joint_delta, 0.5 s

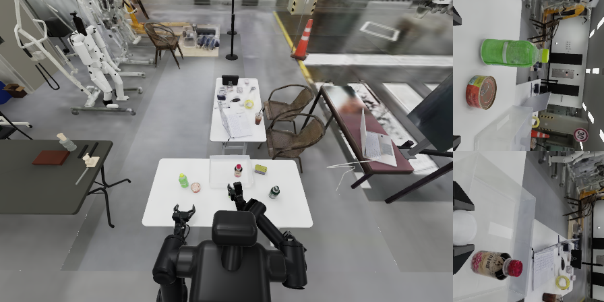R joints -13 -22 42 -114 -41 36 -40, 498 -15 175, 88 23 -42, 25 -97 0, 38. L joints 26 1 12 -92 11 -18 -15, 398 304 76, 100 -3 -9, -3 -100 9, 107. Camera -85 22 1290, 62 1 -78, 3 -100 1

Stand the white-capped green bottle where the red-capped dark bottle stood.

R538380400416420516544462
